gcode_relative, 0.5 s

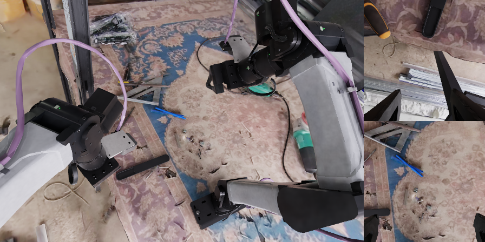R 276 -293 317, 46 1 -89, 0 -100 -1, 90. L 193 67 170, 1 -4 -100, -93 -37 0, 46. Camera 22 23 675, 40 -36 -84, -38 -90 20

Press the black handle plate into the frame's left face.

T2 G91 G1 X3.4 Y-54.0 Z-29.5 A4.3 B1.2 C-6.8 S45.6
